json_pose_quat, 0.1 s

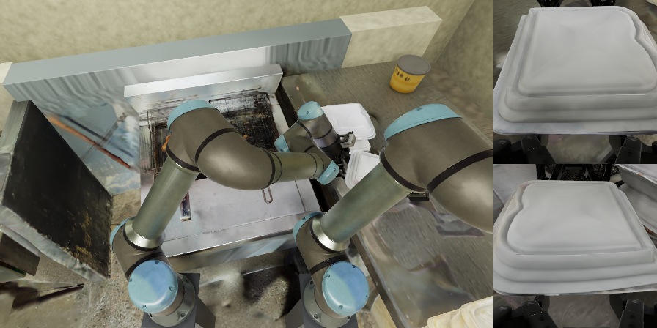R 373 -543 85, 27 65 -71, 92 -39 -1, 69. L 441 -374 81, -25 -59 -77, -92 39 1, 69. Camera -150 -7 982, 57 2 -82, 1 -100 -1
{"right": {"position": [0.373, -0.543, 0.085], "rotation": [0.214, -0.770, -0.511, -0.317], "gripper": 0.069}, "left": {"position": [0.441, -0.374, 0.081], "rotation": [0.286, 0.520, -0.783, 0.186], "gripper": 0.069}}

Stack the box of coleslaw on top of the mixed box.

{"right": {"position": [0.374, -0.544, 0.091], "rotation": [0.211, -0.770, -0.513, -0.316]}, "left": {"position": [0.442, -0.375, 0.088], "rotation": [0.286, 0.519, -0.783, 0.188]}}
